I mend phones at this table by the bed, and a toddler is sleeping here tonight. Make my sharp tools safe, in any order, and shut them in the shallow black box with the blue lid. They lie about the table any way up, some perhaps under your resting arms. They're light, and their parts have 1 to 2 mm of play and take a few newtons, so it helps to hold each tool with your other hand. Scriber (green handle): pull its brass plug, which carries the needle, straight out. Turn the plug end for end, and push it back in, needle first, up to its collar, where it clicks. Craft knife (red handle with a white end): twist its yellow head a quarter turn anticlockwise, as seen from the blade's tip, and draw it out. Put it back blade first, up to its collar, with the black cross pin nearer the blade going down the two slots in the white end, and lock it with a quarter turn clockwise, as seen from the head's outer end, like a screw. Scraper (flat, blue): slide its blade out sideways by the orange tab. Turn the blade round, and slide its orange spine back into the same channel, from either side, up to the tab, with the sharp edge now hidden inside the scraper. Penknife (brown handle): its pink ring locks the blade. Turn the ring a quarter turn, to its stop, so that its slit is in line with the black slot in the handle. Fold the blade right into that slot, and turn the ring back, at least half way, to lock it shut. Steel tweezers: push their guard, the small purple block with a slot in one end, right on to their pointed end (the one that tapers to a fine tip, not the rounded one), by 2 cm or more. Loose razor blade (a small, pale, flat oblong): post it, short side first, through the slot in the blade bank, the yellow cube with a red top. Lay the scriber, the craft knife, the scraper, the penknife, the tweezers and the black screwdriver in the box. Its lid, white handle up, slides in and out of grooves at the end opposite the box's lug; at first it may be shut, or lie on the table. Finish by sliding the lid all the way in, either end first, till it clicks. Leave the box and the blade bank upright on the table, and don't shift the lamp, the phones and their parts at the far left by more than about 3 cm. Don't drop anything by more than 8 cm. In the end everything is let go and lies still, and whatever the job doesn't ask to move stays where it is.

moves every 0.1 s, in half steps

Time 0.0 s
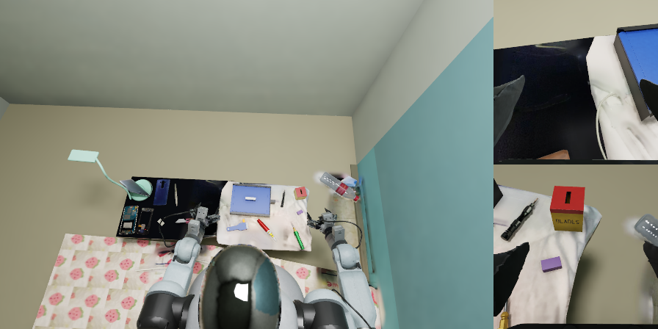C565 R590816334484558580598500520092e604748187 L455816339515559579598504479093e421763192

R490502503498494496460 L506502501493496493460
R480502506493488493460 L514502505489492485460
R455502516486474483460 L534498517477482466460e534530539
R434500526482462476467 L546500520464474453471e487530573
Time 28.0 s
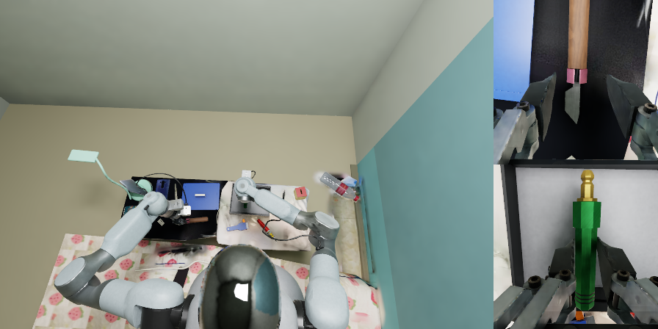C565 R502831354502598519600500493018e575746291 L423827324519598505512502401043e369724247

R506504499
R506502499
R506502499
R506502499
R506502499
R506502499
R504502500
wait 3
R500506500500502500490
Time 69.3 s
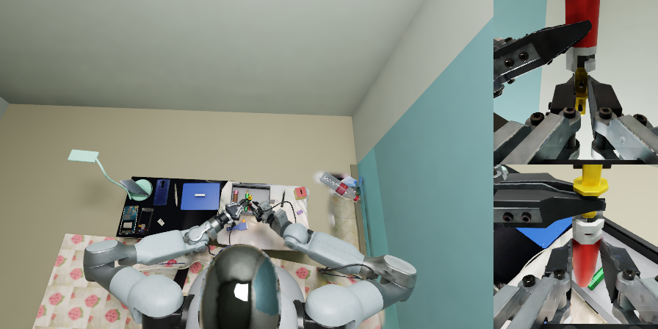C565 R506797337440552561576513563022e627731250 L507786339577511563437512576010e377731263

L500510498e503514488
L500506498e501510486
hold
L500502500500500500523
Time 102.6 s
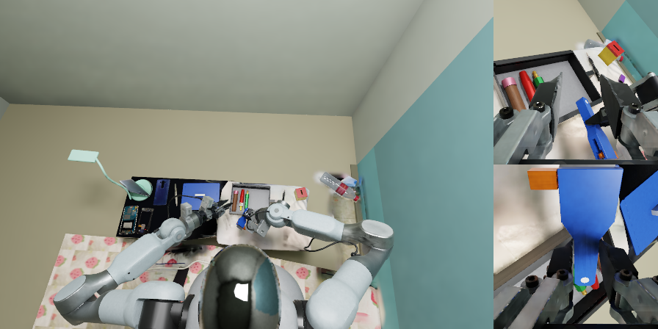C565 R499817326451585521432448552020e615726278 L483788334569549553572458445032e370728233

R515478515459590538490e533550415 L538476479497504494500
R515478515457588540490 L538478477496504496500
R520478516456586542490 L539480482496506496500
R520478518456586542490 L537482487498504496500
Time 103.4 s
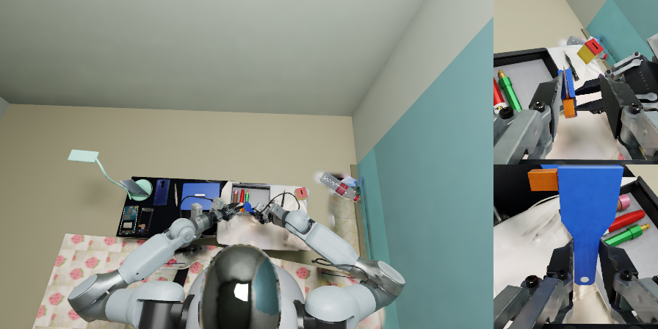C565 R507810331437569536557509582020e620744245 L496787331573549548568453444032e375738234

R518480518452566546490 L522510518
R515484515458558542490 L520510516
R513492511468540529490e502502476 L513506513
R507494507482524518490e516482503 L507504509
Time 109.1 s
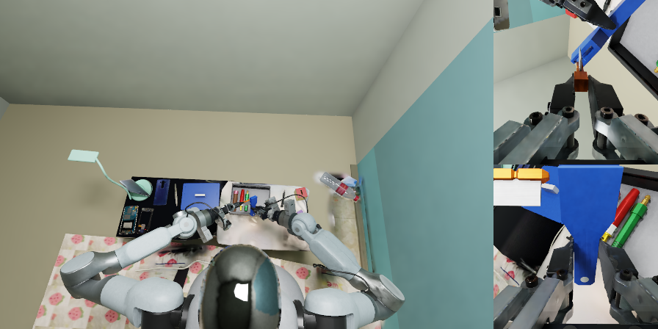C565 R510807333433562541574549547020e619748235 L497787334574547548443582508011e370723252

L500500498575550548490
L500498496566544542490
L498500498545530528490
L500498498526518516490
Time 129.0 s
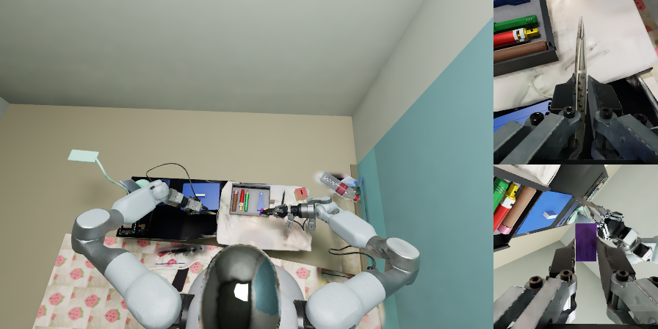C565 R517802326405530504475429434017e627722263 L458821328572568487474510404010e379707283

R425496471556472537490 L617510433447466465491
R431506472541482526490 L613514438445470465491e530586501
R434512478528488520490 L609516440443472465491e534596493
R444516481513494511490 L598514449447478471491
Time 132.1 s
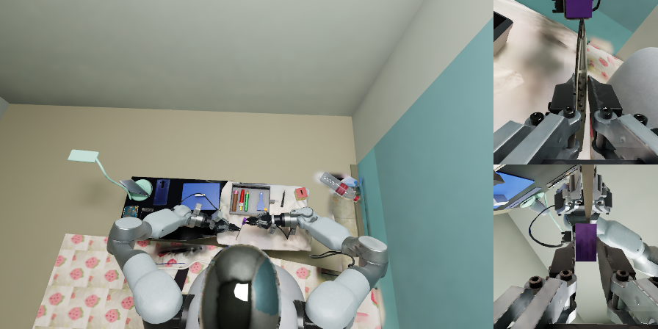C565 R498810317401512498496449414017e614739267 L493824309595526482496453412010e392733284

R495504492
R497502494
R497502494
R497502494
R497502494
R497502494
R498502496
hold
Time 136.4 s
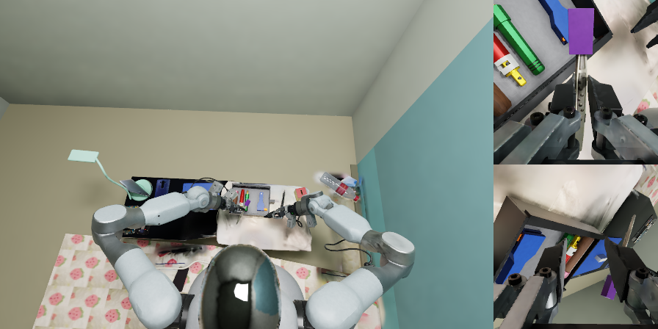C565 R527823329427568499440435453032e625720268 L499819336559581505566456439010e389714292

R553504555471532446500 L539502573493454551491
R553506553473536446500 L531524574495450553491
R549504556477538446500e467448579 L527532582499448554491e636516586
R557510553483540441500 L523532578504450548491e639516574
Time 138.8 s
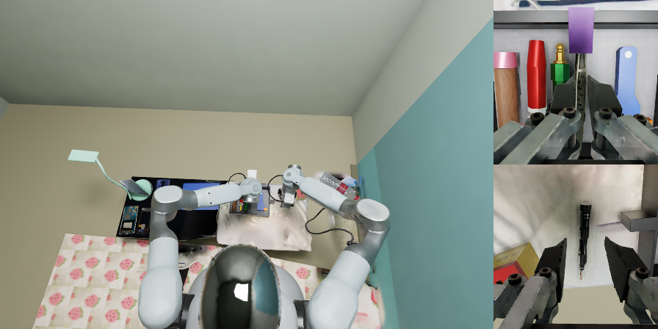C565 R551829351499600500402499519032e608711293 L508830359500597523600503491010e429723311

L503526492
L501530490
L501532490e503530488
L501526492e503528488
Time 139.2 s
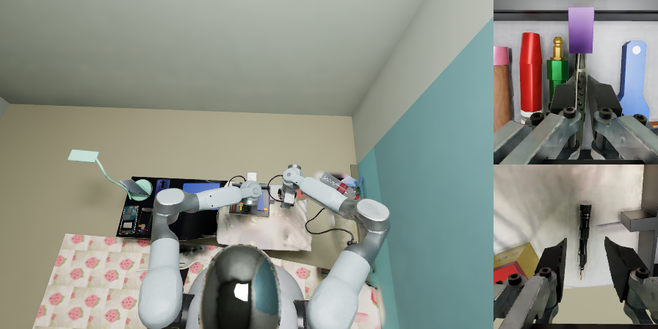C565 R551829351499600500402499519032e608711293 L508836358499597523600503491010e430727310

L503522492
L506518499490502501491
L506522501482502502491
L501518508486498501491
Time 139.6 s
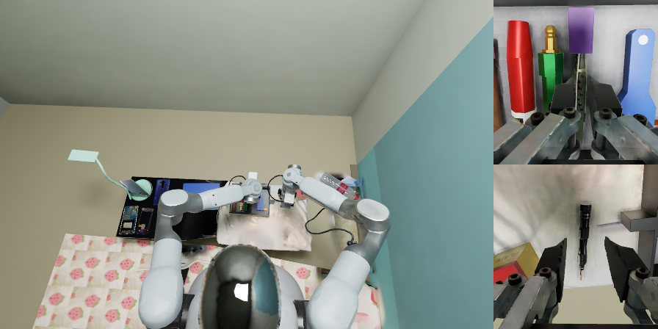C565 R551829351499600500402499519032e608711293 L509840356499599516599503489010e433729310

L499514508490498501491
L502508500492500499514
L504502500498500498508
L502500500500500500505
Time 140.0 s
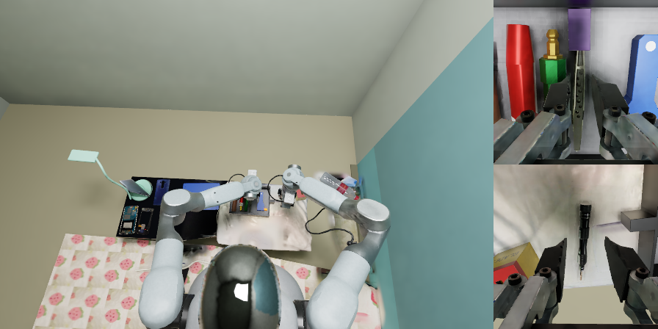C565 R551829351499600500402499519032e608711293 L508842358499599511600502490017e435729310

hold
L504500498
hold
L504500498
L504500498
L504500498
hold
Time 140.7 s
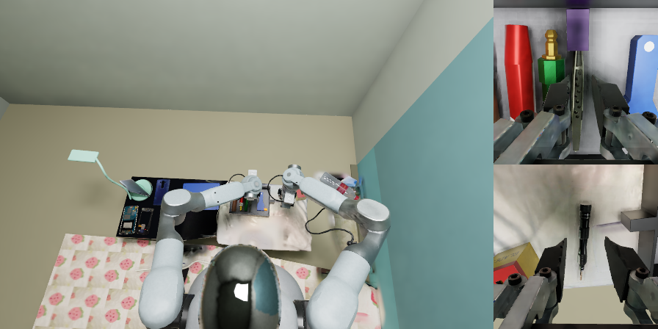C565 R551829351499600500402499519032e608711293 L508842358499599511600502490017e435729310

hold
hold
R501512506 L500486500
R501526510500502500500 L500474500
R501552514500504500500 L502444502
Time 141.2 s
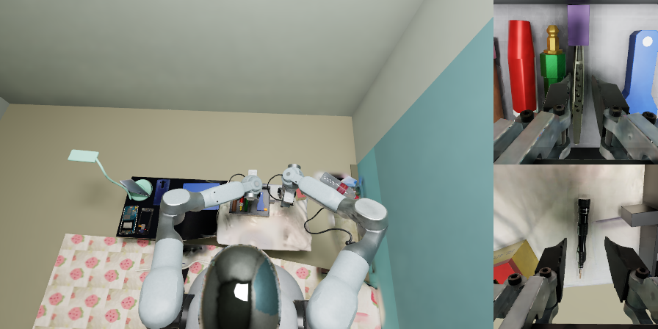C565 R551832353499600501402498520032e606712294 L508839357498599510599503490017e434728310

R501572516500506500500 L502422504
R503570510 L507432505
R504560504 L506454503
R504540502 L502480500
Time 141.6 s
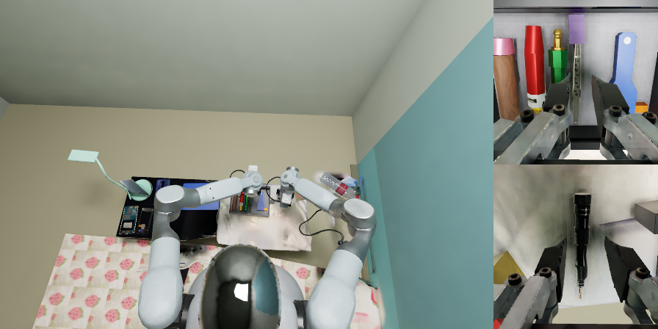C565 R551844355499600501403498523032e601719296 L508828357499599511599503490017e431724312

R504526498 L500490502
R502512498 L500494504
R502506496 L500496504
R500502496500500500468 L500496504
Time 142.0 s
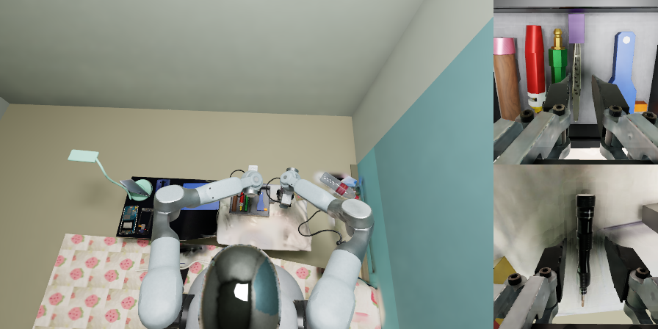C565 R552846355499600501403499523028e600720296 L509828357499599511599503490017e431723312

R500502498500500500468e496494504 L500496504
R500502498500500500477e496494504 L500496504
R500502496498498500487 L500496504
R500502496498498500487
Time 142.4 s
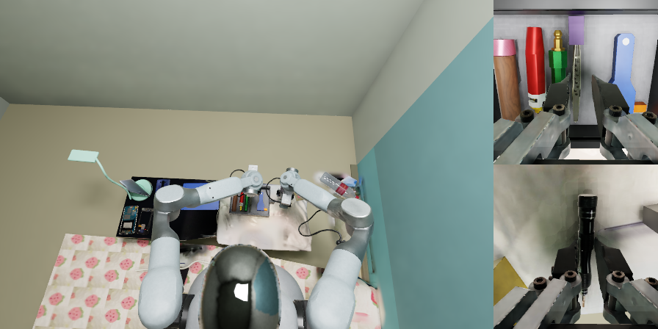C565 R552846355499600501403499523014e599719297 L509828357499599511599502490017e431723312

R500502496500500500487
R498502496
R500502496
hold
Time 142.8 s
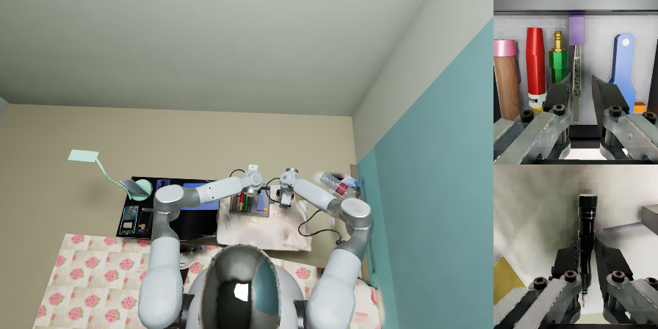C565 R551846355499600501403499523014e599719297 L509827357499599511599502490017e430723312

hold
hold
R500490498 L488500499500506500519
R500480498 L476500500498514500519
R500450502 L446500503498530500514
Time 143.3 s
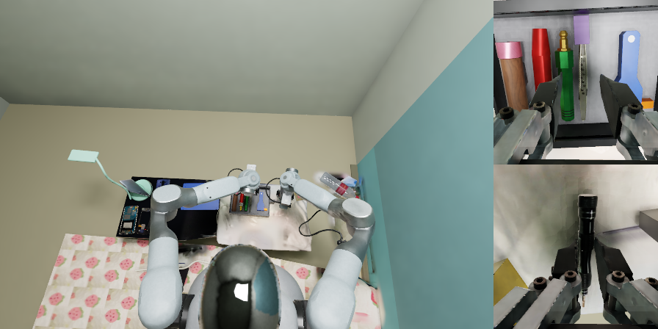C565 R552844354499600500403499522014e601717297 L505827357500599510598501482033e427720312

R500426504 L424500505498542500505
R478424506502498502490 L394502503498554500500
R460436502500494502490 L384502502498564498500e454354520
R425464493500490502490 L368500504500568500500
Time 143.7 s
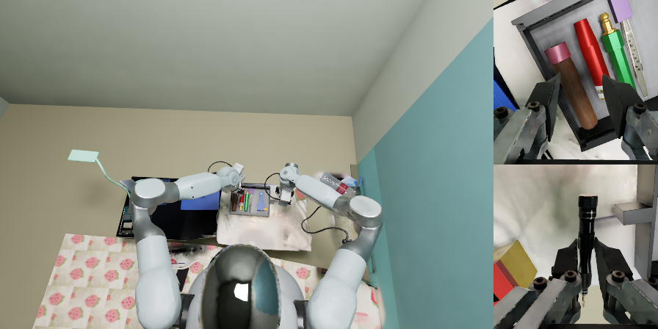C565 R548831354499600500402499521014e602712297 L487827359508599508583498445035e415705312

R403484491502488500490 L356500505502572502500e464388497
R378500481500486502490 L349504499500572500500e454422484
R372508479498484502490 L355504497500572500500
R386510482498486500490 L360504505504568498500
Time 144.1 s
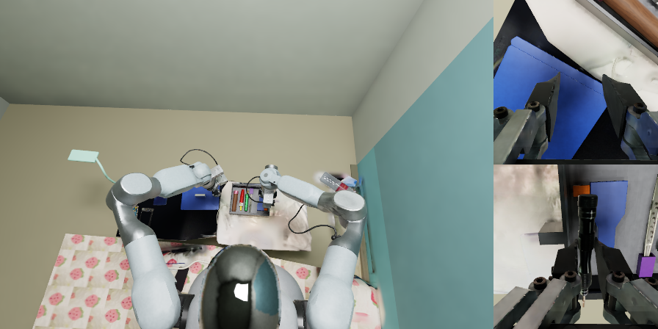C565 R524831351499600500401499511014e591714303 L460827359514599505543498410035e407689310

R402508487500488500490 L364502508506564495500
R435506494500494500490 L380502507506554497500
R459504496500496500490 L396502509506546497500
R484502499 L432500508504530498500
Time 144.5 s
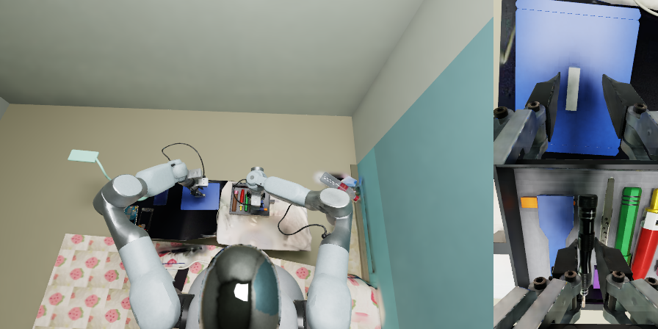C565 R512832349499600500400499506014e582716306 L439827360519598502506501400035e402685307

R496500500 L450502506502516502500
L478502504502508500500
L490500503e491506495
L494502501
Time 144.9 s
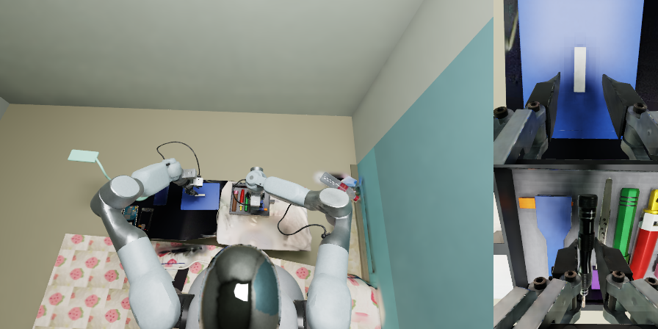C565 R512832349499600500400499506014e582717306 L435827362520598503500503400035e400686306

L498504498
L498506496
L498504496
L498504496
L498504498
L496504498
L498504496
L498504498
L496504498
L498504498
R498508500 L498504498
R498514498500502500490 L498504498
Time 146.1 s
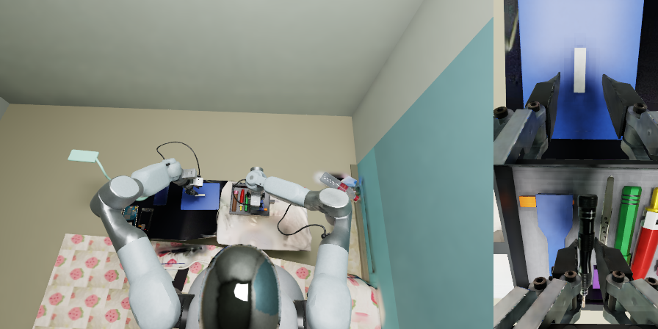C565 R512833349499600500400499506014e582717306 L435827361520598503501503400035e400686306

R496526496 L496504498
R496534496 L496504498
R500546496 L498502498
R500552498
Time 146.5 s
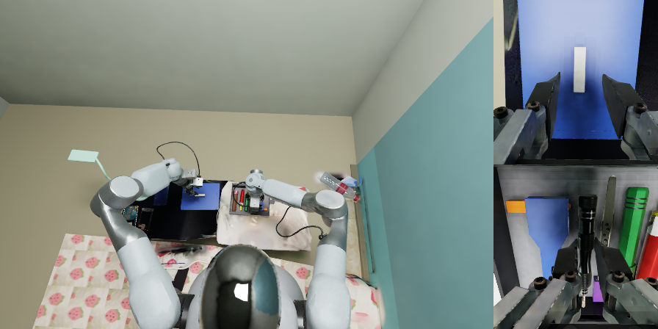C565 R512840349499600500400499507014e580721306 L435827361520598503501502400035e400686306

R500542496
R500528496e493524493
R500512500500500500514e499516494
R498504498498500502508
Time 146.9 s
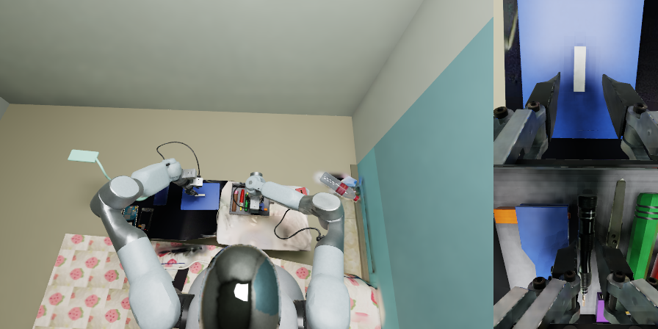C565 R512845349499600500400499507018e578725305 L435827361520598503501502400035e400686306

R498500500500500502506
hold
hold
hold
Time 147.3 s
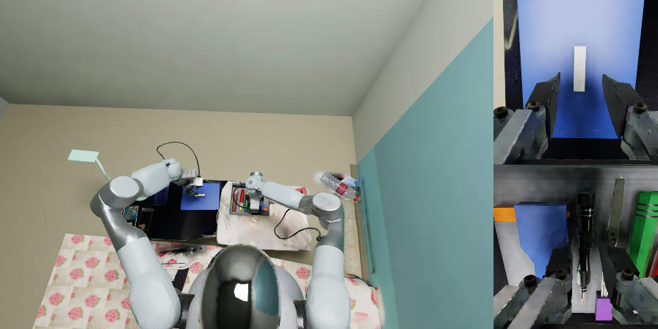C565 R512845349499600500400499507021e578724305 L434827361520598503501502400035e400686306

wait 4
R500486500 L500514500
R500474500 L498528500
R500446502 L496554498
R498426504 L496570502
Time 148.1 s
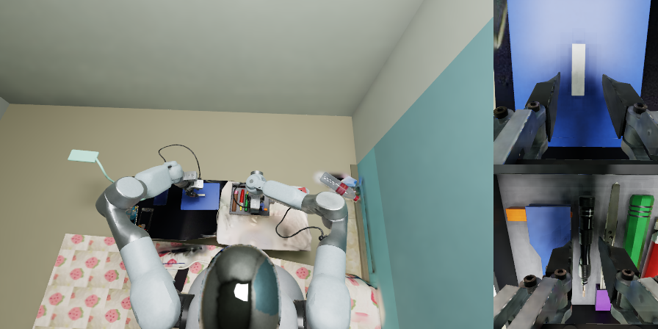C565 R512838348499600500400499507021e581722305 L434835360519598502500502400035e402691307

R497434506 L500566502
R496454502 L503552506
R498478500 L505530510
R500492500 L503518506
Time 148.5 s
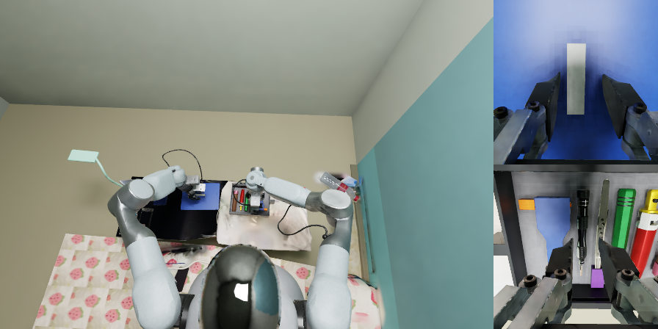C565 R512831349498600500400498507021e583718305 L435845360519598502500502400035e406700309

L503508506
L502502504
L502498504500500500464
L502498502500500500464
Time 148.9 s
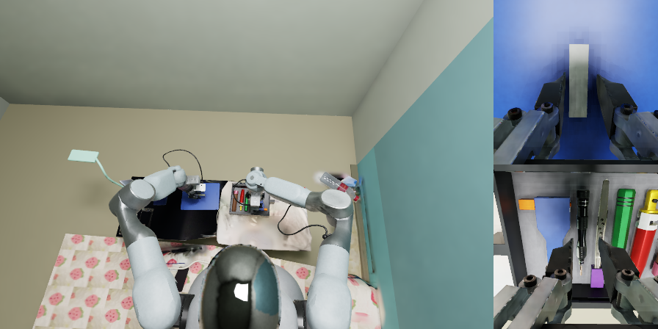C565 R512831349498600500400498507021e583718306 L435846361519598502500502400020e406701309

L502500502500500500475e493506495
L500500502500500500487e491506495
L500498502500498498487
L498498502500498500487
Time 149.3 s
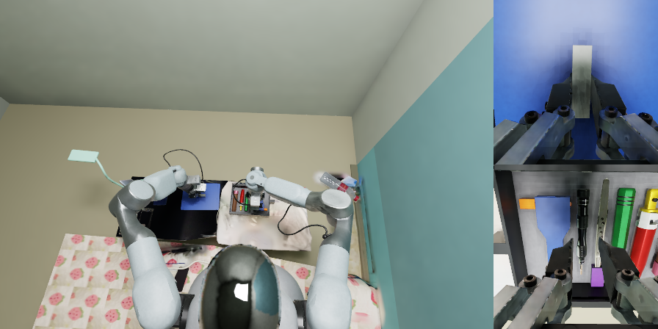C565 R512830349498600500400498507021e583718306 L435846361519598502500502400014e405701308

hold
hold
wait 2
R504498502500488502511 L498484502
R510496503501476506511 L500470500
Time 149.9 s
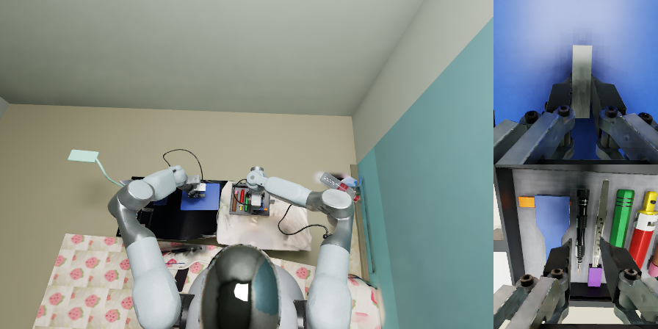C565 R512830349497600500400497501026e585716305 L435844361519598502501502400014e405700308

R529490505503450514508 L518448498502504498490
R541486504506430518500 L537436493502508498490
R554480503512414521500 L565450486500512498490
R552478501516404525500e554396493 L581470481500516500490
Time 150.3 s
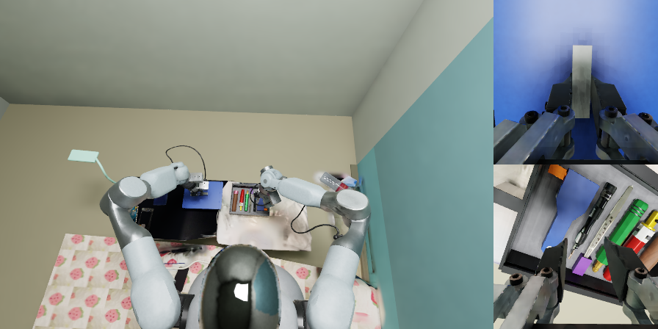C565 R517827351482598503412486455031e595709302 L442835359518598501495502400014e404692308

R566474496522388524500e551388489 L565494484500512500490e510502505
R581474491528376526500e553396481 L543508492502506498490e504514502
R585474482530374523500e554414473 L516510497
R590478472532378519500e551434469 L504506496
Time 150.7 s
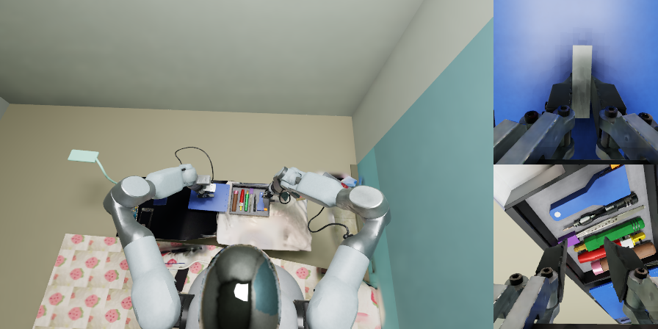C565 R524821354463593506461491409031e603695300 L449835357519598501492503400014e405693309

R576486469523410512500e538460475
R555496481514452505500
R520500496506482501500
R504502498
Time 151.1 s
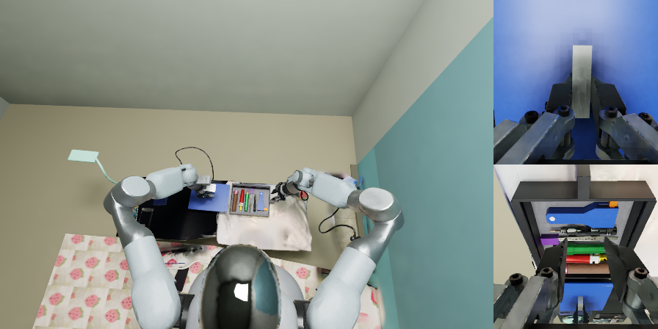C565 R533820350457590502492499400031e607690297 L449835357519598501491503400014e405693309

hold
hold
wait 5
R500514500 L504500500
R502530500 L508500501
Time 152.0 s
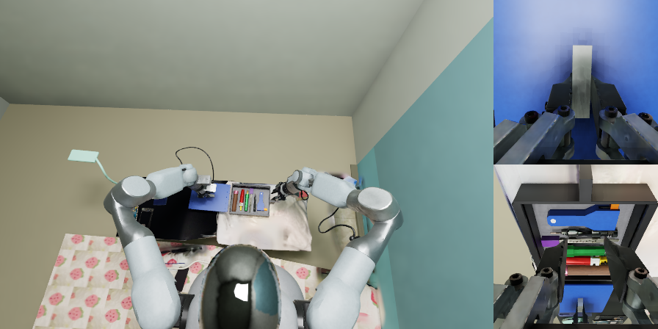C565 R533821351458591502493499400031e606691298 L450835358519598501491503400014e406693309

R502560498 L514502501
R502582498 L514502499
R504584496 L518504496
R504574498 L526504496
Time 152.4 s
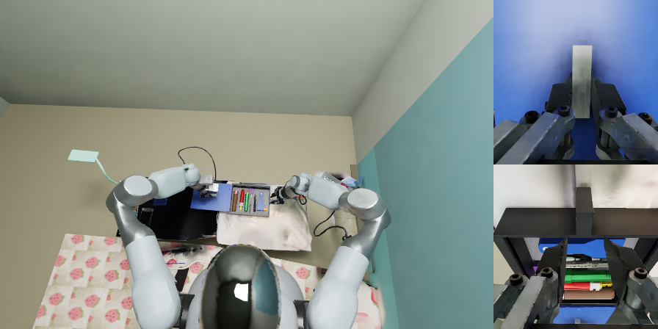C565 R533835350458591502493498400031e602700300 L453836358519598502491503400014e407693310

R504548502 L543504492
R504536498 L553502491
R500516496500500500488 L572500492
R500504502500500500488 L585500490
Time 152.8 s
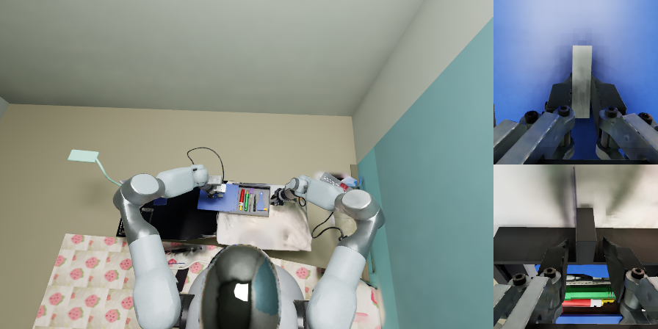C565 R534841350458591502493498400026e600704301 L464836357518598502492503400014e412695312

R498500502500500500491 L595500487e531522511
L595500487e531526511
L599500487
L601500487
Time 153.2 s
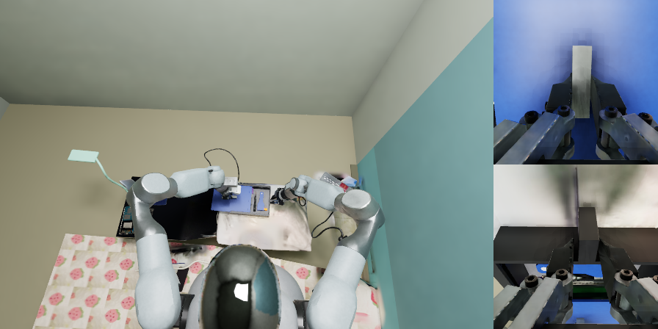C565 R534841351458591502493499400020e600704301 L483836355518598502491503400014e420698315

L591500490
L585500490
L572500494
L562500494
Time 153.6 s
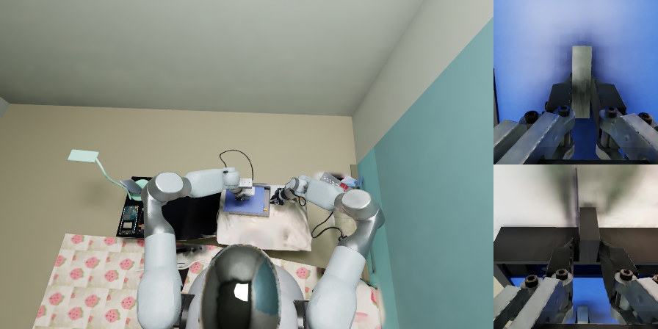C565 R534841351458591502493499400020e600704301 L500836354519598501491503400014e429701318

L546500496e522518502
L536500497e518518500
L524500498
L522500496
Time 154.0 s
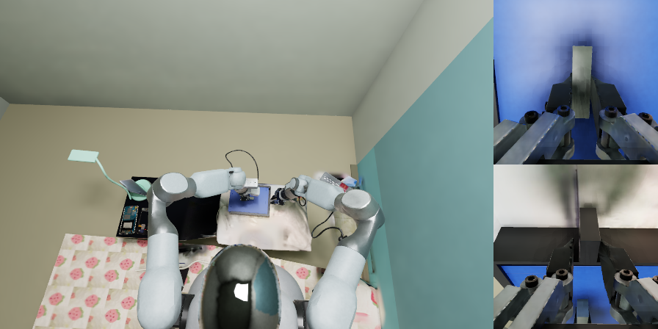C565 R534841351459591502493499400020e600704301 L505836354518598501492503400014e433703318

L518500496
L516500497
L508500497
hold
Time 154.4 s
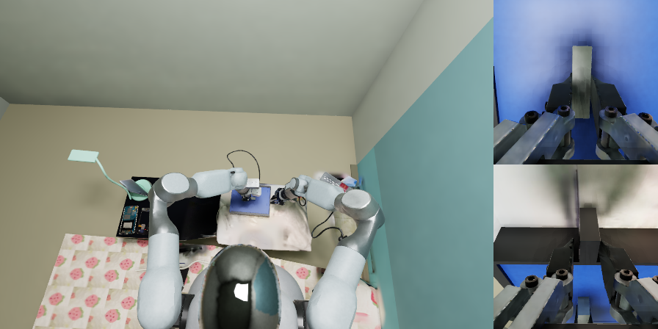C565 R534841351459591502493499400020e600704301 L507836353519598501491503400014e434704318

hold
R506482497500500502520 L502500498498500500527
R514466497500500502520 L502500498498500500527
R526426494500500500515 L498482500500500500523
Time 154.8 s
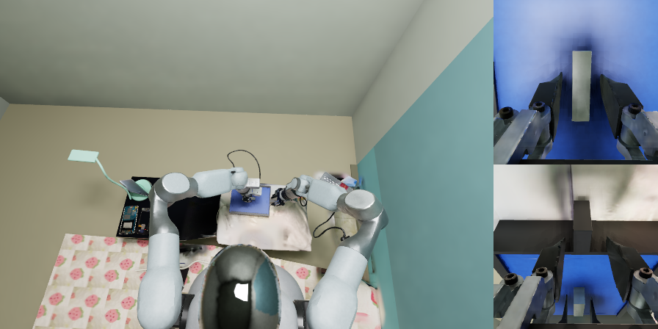C565 R534836349457590501493498400037e603701299 L507835353519598501491502400035e433703318

R537398493502502498505 L490466499500500500508
R534408493 L478426496
R521434488 L467398489
R513470489 L473410486
